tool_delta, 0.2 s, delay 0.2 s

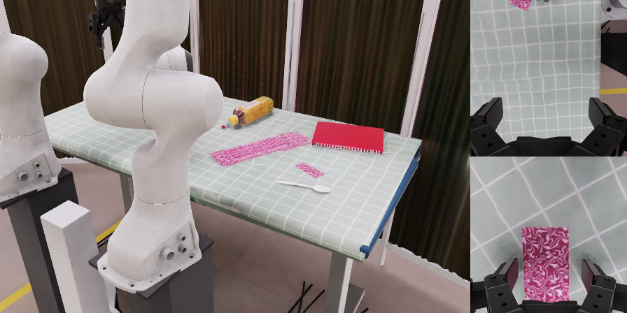R -191 604 1237, 3 100 2, -88 3 -48, 63. L -364 327 1299, -1 100 1, -60 0 -80, 85. Camera 623, 0 48 88, 100 0 0

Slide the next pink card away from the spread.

R500498448500500500522
